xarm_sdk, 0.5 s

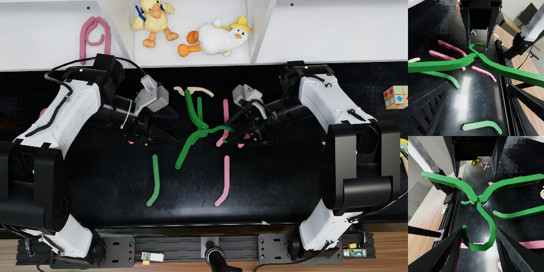R 268 -84 123, -22 88 -43, 87 -2 -49, 46. L 274 49 141, -22 -89 -41, -87 -1 49, 85. Camera 67 -9 891, 24 -2 -97, -2 -100 1
right.set_servo_cartesian([268.2, -84.3, 122.5, -131.2, -49.8, 47.8])
right.set_gripper_position(426)
left.set_servo_cartesian([274.2, 48.8, 141.3, 130.1, -50.3, -46.7])
left.set_gripper_position(789)

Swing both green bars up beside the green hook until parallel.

right.set_servo_cartesian([266.5, -88.6, 115.2, -131.2, -50.3, 48.4])
right.set_gripper_position(6)
left.set_servo_cartesian([268.6, -2.1, 115.9, 133.2, -50.9, -50.8])
left.set_gripper_position(791)
